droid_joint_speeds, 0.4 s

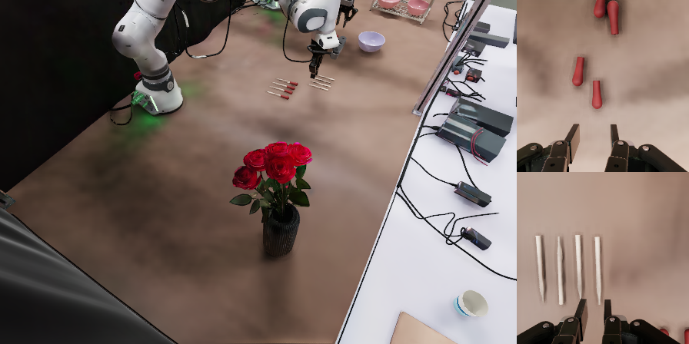R joints 19 40 25 -97 -21 132 49, 504 -81 68, 0 0 -100, 8 -100 0, 21. L joints 31 13 -47 -143 20 151 64, 448 387 69, 0 0 -100, -99 11 0, 36. Camera 847 -1140 869, -29 48 -83, 86 51 0

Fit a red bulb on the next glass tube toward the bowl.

[0.02, 0.21, -0.05, 0.22, -0.04, -0.01, -0.04, 0.76, -0.23, 0.19, 0.20, 0.05, 0.28, 0.10, -0.34, 0.59]
